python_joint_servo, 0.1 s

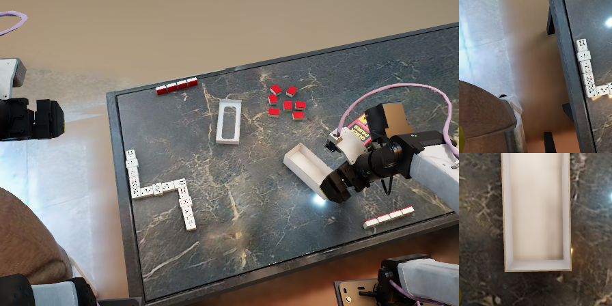R joints 5 69 42 -43 -12 -28, 248 -253 92, 32 24 -92, 58 -81 0, 94. L joints 14 76 96 -83 5 11, 270 358 308, 47 2 -88, 2 -100 -1, 94. Camera -124 33 792, 54 -4 -84, -8 -100 0
right.servo_j([0.090, 1.199, 0.741, -0.752, -0.210, -0.494])
right.gripper.move(0.094)
left.servo_j([0.236, 1.325, 1.684, -1.449, 0.093, 0.189])
left.gripper.move(0.094)

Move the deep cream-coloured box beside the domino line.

right.servo_j([0.135, 1.275, 0.730, -0.655, -0.190, -0.446])
